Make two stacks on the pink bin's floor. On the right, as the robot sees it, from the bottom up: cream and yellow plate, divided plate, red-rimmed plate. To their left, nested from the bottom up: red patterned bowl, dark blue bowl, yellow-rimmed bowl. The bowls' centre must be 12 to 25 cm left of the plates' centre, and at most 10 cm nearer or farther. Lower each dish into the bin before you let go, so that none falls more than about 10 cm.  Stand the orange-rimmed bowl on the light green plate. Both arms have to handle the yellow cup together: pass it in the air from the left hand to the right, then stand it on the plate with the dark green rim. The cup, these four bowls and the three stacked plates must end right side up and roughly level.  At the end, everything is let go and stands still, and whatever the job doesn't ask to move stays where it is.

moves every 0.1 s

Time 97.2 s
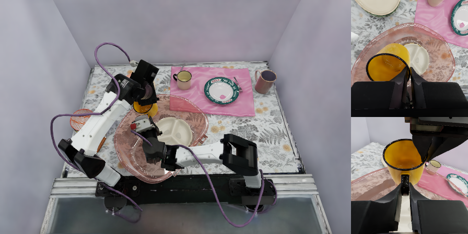C560 R467680354476496597595478523011 L473671367506580560597482515005

hold
hold
hold
L501499500500500500523
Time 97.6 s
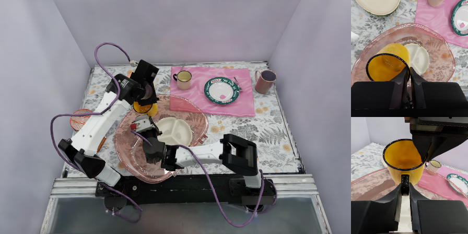C560 R467680354476495597595478523011 L472671367505580560597482515005

L501499500500500500523
L500496499500501500520
R502496499 L498494497
R503491499 L495481490500501500500
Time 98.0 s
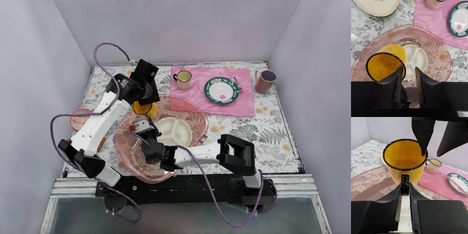C560 R466683354476496597594476523011 L473669368507578562597480515027

R503491499 L492470483501502500500
R503491499 L491475481
R503491499 L481490476497502502500
R503491499 L474506471495502504500
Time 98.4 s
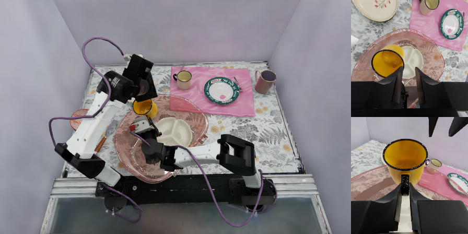C560 R466683354476496597594476523011 L472660366510575566596475514027

R514490508500501503490 L466508467494502504500
R526489516499503503490 L463505465494502505500
R536489525498504504490 L463503467493502506500
R540489531498505505490 L465507467492503507500
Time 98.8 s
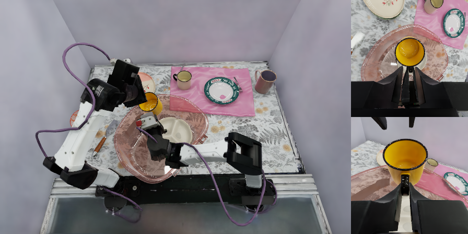C560 R474680358479497598595478520011 L463657359509574566595474516027

R539492531498505505490 L474513473491503508500
R535496528498504504490 L483515479491504507500
R532499526497503503490 L491514484492504506500
R532499527497503503490 L493515488493504506500
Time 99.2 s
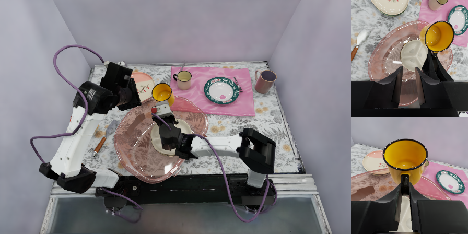C560 R486678367485498599597483514011 L459657356508576565596476516027

R534499527497503503490 L493514490493503506500
R535499528498503504490 L493513490494503505500
R534501527498503504490 L494510491495502504500
R533502527498503504490 L496507494496502503500
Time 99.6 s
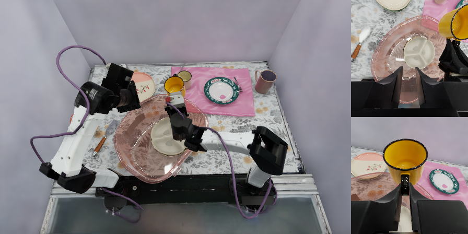C560 R498677376491500600599486509011 L458660354507579561597480515027

R533504527498503503490 L498502496
R533504527498503504490
R533505526498503504490
R533506526498503504490 L501498501
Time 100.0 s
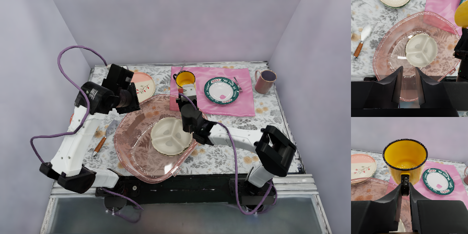C560 R510679384495502600599488505011 L457661353506580559597482514027

R533508526498503504490 L501497502
R533511526498503504490 L501497502
R532513525498503504490 L501497502
R531514525499503504490 L501497502
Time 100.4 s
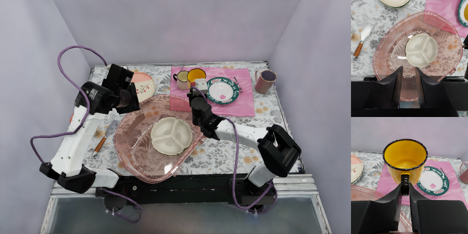C560 R522683392501506600599490500011 L457661353506581559597482514027

R530515524499502505490 L501497502
R529516524500503505490 L501497502
R529516524501503506490 L501498502
R527516525502503506490
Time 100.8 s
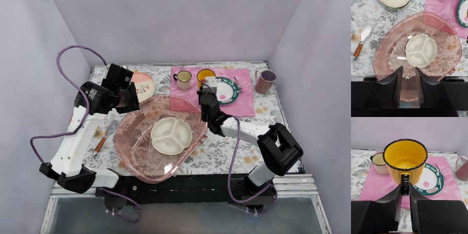C560 R534690398506511599599491495011 L457661353506580560597482514027

R526518526503503506490
R526521527503503506490
R525525527502503505490
R525525527503503505490
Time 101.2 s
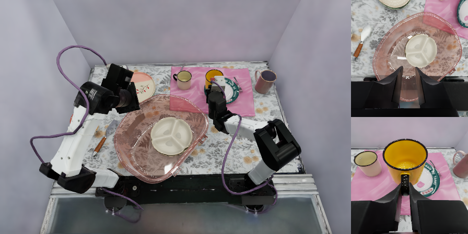C560 R544697404510513599599493491011 L457661353506580560597482514027

R525523527504503505490
R525522527505503505490
R525524526505504505490
R523525525505504505490
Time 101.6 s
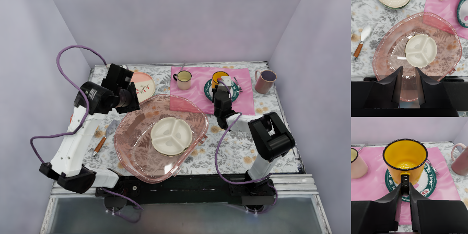C560 R554707410515516598599494486011 L457661353506580560597482514027

R514516519505503505490
R510516515505503505490
R507514513505503505490
R507516514505503505490
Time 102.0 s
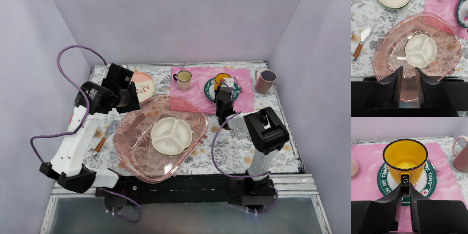C560 R557714413517517597599495484011 L457661353506580560597482514027

R507514511504503504490
R505512509505503503490
R502507508506502503490
R501507508507502503490
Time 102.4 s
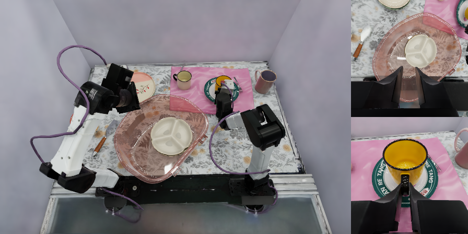C560 R558718414518519597598496482011 L457661353506580560597481514027

R501510507505502503490
R502509506505502502490
R502508505505502502490
R502507505506502502490
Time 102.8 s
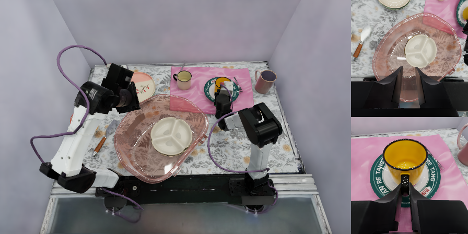C560 R558722414518519597598496482011 L457661353506580560597481514027

R502508505505502502490
R502505505505502502490
R502503505505502502490
R503503504504502502490
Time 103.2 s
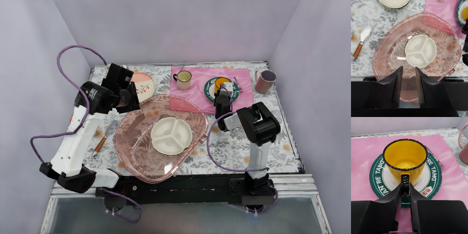C560 R558723414518518597598497482011 L457661353506580560597481514027

R503502504504502502490
R503502504504502502490
R503502504504502501490
R503502504503502501490
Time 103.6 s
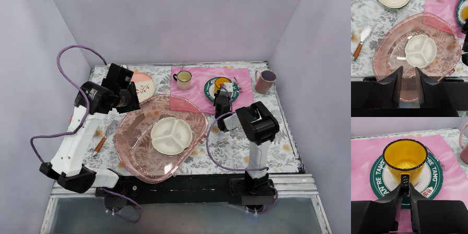C560 R558723415518516597598499482011 L457661353506580560597481514027

R503501502502502501490
R503500501
R503500501
R502500501
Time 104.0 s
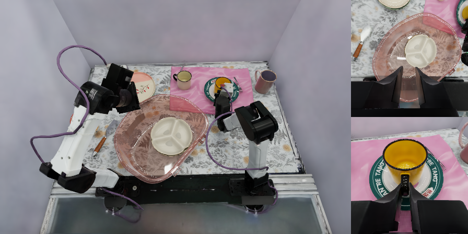C560 R558723415519515597598500481011 L457661353506580560597481514027

hold
hold
hold
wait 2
R500500500500500499532
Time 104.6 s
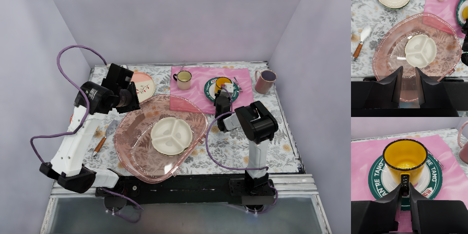C560 R559723415520515597598500480012 L457661353506580560597481514027

R500500500500500499532
R499500499500500499528
R498504496
R496503484497499499500
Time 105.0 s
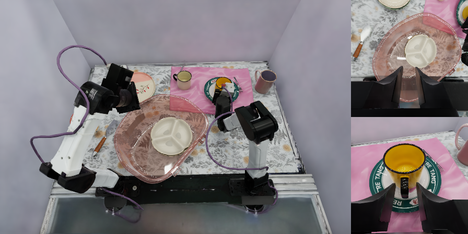C560 R559721416521512597598501479042 L457661353506580560597481514027

R493501472497499498500
R491497462496498498500
R489491460497498499500
R489489469
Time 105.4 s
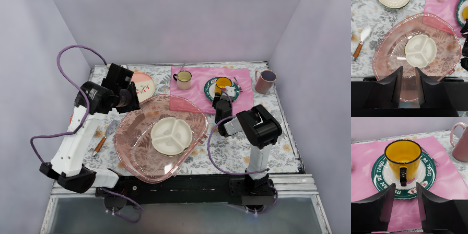C560 R558718408521511597598501478042 L457661353506580560597481514027

R491485468497499499500
R493485463495499498500
R494492467493498498500
R496500476493498498500
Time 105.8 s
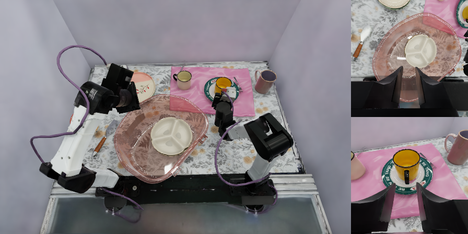C560 R556708401521506598598504479042 L457661353506580560597481514027

R499515485491499497500
R499527487489499495500
R498525488490498496500
R497523489491498496500
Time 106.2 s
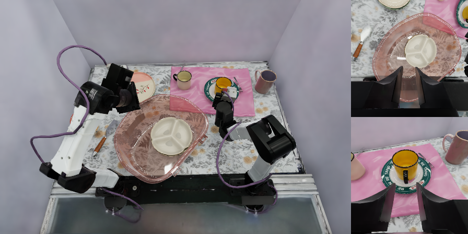C560 R557709400522509597597503478042 L457661353506580560597481514027

R497521490492498497500
R498514493494498497500
R499508496496499499500
R500503499
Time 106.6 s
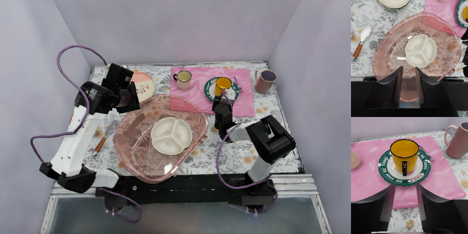C560 R556713398521515597598499479042 L457661353506580560597481514027

hold
R499496501
R498495501
R499495501
R499495501
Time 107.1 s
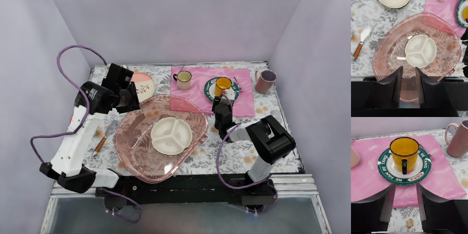C560 R556714398521516596598498479042 L457661353506580560597481514027

R499496501
R499497501
R500498501
R500498501
R500498501 L492507509501500498500
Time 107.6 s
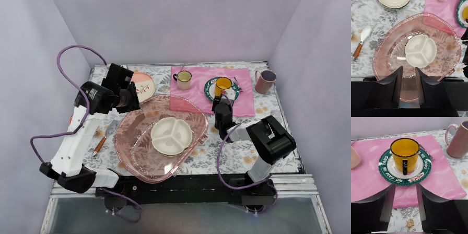C560 R556713398521515597598499479042 L457661353506580560597481515027

R500498501 L485514519501501497500
R500498501 L479520527502502495500
R500498501 L482517530504506494500
R500498501 L486513531507509493500
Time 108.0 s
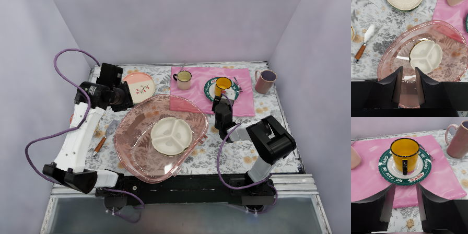C560 R556713398521515597598499479042 L448670361504582557596480522027

R500498501 L488511532508511493500
R500498501 L488511533509511493500
R500498501 L488511534508511493500
R500498501 L489513536508511493500
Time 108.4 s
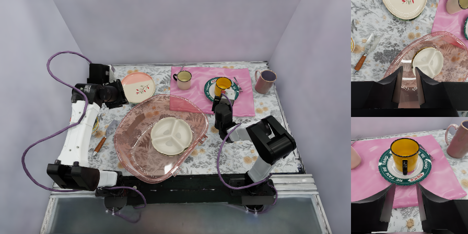C560 R556713398521515597598499479042 L440675369510580560595474519027

L489515537507511494500
L488518537506511494500
L488517537506511494500
L487516537507510494500
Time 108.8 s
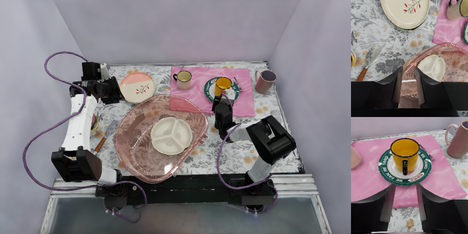C560 R556713398521515597598499479042 L433682380516578561594468516027

L487516536507510493500
L487517535507510493500
L486517535507509493500
L486518535507509494500
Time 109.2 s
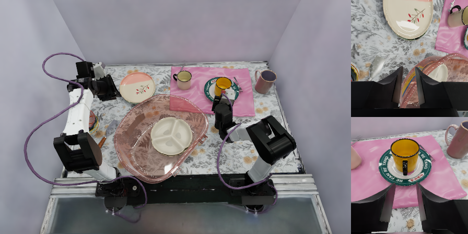C560 R556713398521515597598499479042 L426690389522576561592463513027

L487517534507509494500
L486516534507509494500
L485514535508509494500
L484510537509509494500
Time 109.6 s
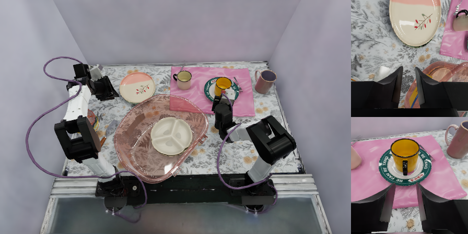C560 R556713398521515597598499479042 L419700397528575560590457512027

L484505540511509494500
L485502542512509494500
L485501542511509495500
L486501542510509495500
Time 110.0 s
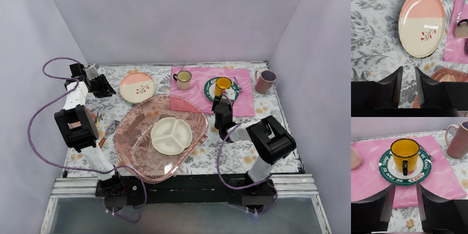C560 R556713398521515597598499479042 L412707408533572561588452508027

L486501542509509495500
L488502541508508495500
L489503540507508495500
L496499527505507496500
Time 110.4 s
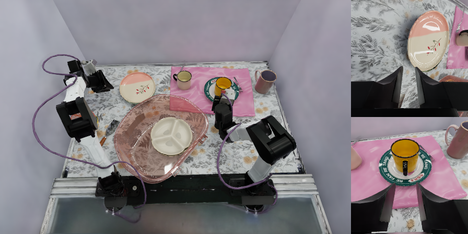C560 R556713398521515597598499479042 L406712421537568563586450504027

L501501522503508496500
L505501517502508495500
L505502520502508495500
L507502513501507496500
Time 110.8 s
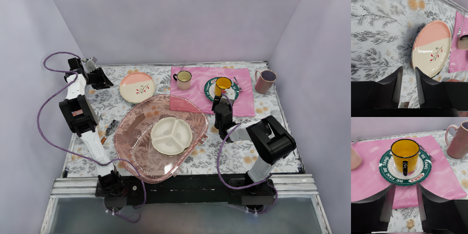C560 R556713398521515597598499479042 L404716428540567563586448501027

L512503506500507496500
L515501502500507497500
L515498504501506497500
L514498505502506497500
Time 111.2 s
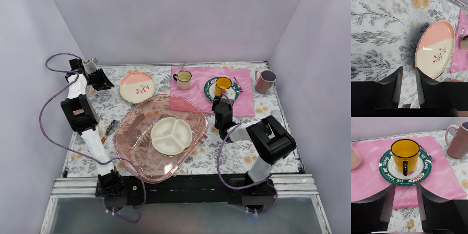C560 R556713398521515597598499479042 L403719428541568561585448502027

L516499505501506497500
L518499505501506497500
L519498506501507497500
L519498505501507497500
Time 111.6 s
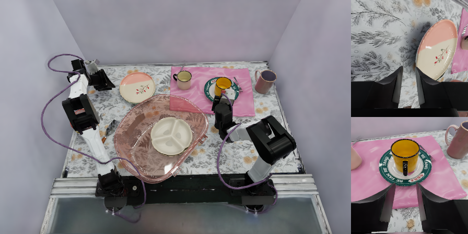C560 R556713398521515597598499479042 L405722429542569559585447502027

L516495504502506498500
L515494502502506498500
L513492501502505498500
L513492501502505498500
L513492501502505498500
L513492501502505498500
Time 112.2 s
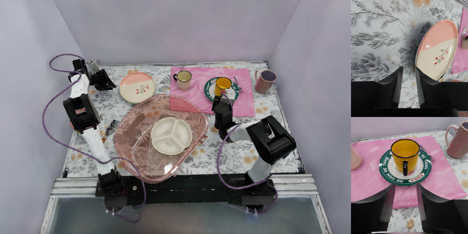C560 R556713398521515597598499479042 L406722430543569558585447501027

L512492501502505498500
L509492501502504498500
L505495501502502498500
hold
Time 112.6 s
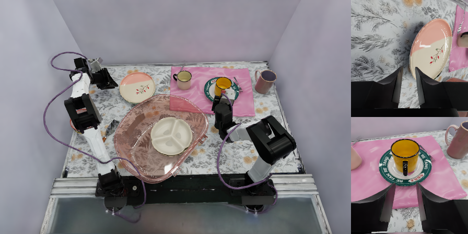C560 R556713398521515597598499479042 L409720430546567558584446496027

hold
L498501499
L498502499
L498502499
L498502499
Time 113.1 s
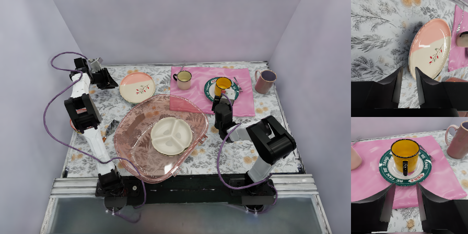C560 R556713398521515597598499479042 L409720430547567558583445496027

L498502499
hold
L499498501
L499497501
